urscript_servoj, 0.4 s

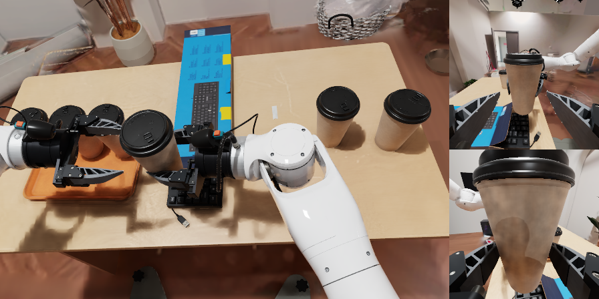R joints -67 -55 61 -88 33 8 63, 425 4 197, 8 99 -14, 100 -9 0, 69. L joints 65 -46 -63 -88 -42 7 -69, 421 63 235, 6 -99 -14, -100 -6 1, 82. Camera 138 -210 703, 51 15 -84, 7 -99 -13
servoj([-1.1722, -0.9680, 1.0616, -1.5393, 0.5736, 0.1317, 1.0992]) # right
rq_move(42) # right
servoj([1.1373, -0.8074, -1.0927, -1.5357, -0.7258, 0.1142, -1.2110]) # left
rq_move(4) # left

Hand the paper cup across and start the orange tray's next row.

servoj([-1.1113, -0.9941, 1.0283, -1.4694, 0.5727, 0.1025, 1.1845]) # right
rq_move(63) # right
servoj([1.0872, -0.8328, -1.0663, -1.4847, -0.7136, 0.0948, -1.2742]) # left
rq_move(0) # left
